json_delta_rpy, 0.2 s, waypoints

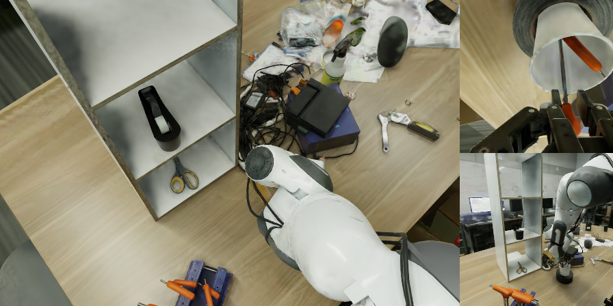R 549 -187 141, -8 -52 -85, 99 -17 1, 24. Camera 361 236 1115, 35 -28 -89, -63 -78 -1

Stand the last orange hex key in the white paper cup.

{"arm": {"position": {"x": -1.3, "y": 0.4, "z": 1.0}, "rotation": {"roll": -0.1, "pitch": 0.4, "yaw": -0.2}}}
